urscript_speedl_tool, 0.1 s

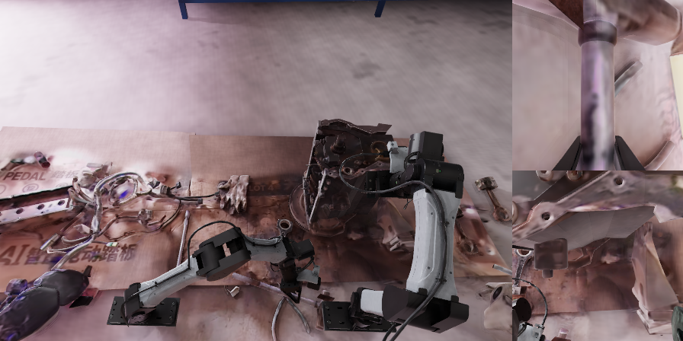R 338 667 402, 1 89 45, 100 0 -2, 98. L 120 1079 199, 27 75 -60, -22 -56 -80, 19. Camera 1134, -2 82 57, 100 2 0

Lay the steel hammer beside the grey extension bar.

speedl(in_tool([0.000, 0.000, 0.000, 0.00, 0.00, 0.00]), a=5) # right
rq_move(0) # right
speedl(in_tool([-0.095, 0.004, -0.064, 0.34, 0.24, -0.50]), a=5) # left
rq_move(255) # left
